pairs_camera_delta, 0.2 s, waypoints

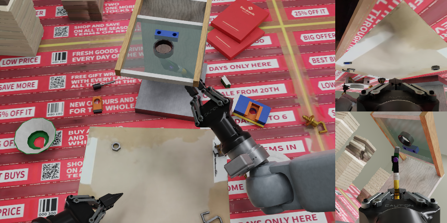R 40 -81 793, -55 -80 22, 73 -59 -35, 10. L -104 183 798, 67 -24 70, -65 -64 40, 0. Camera 840, 0 -51 -86

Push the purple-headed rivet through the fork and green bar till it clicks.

R: position x=-1 y=-2 z=-4 rotation rx=-1.7 ry=-2.2 rz=+0.8 grip=-10 | L: position x=+0 y=+0 z=+0 rotation rx=+0.0 ry=+0.1 rz=+0.1
